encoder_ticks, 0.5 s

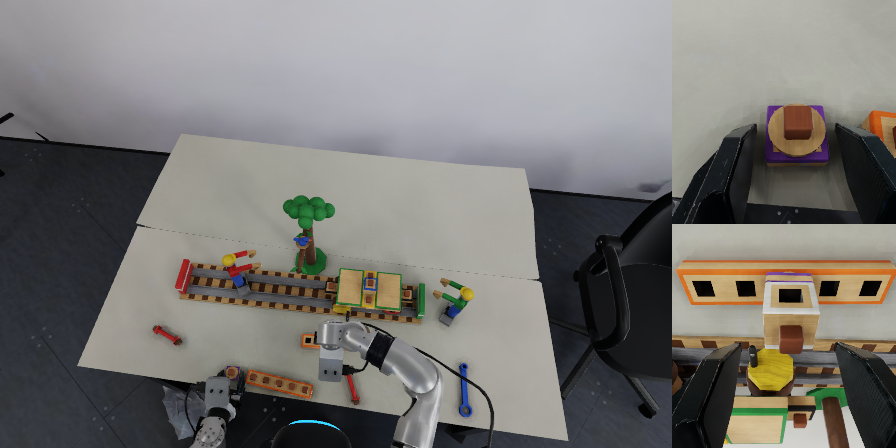R joints -102 -33 81 10 -15 -23 75, 303 -10 87, 26 0 -96, -1 100 -1, 52. L joints 32 47 -1 -35 -45 10 22, 207 229 11, 87 2 -49, 2 -100 1, 44. Camera 49 -21 1073, 49 3 -87, 9 -100 1
882,1669,2964,2164,1873,1785,2899,52,2411,2588,2040,1653,1533,2161,2297,44

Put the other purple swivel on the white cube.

886,1473,2920,1790,1852,1879,2917,29,2411,2588,2040,1653,1533,2161,2297,0
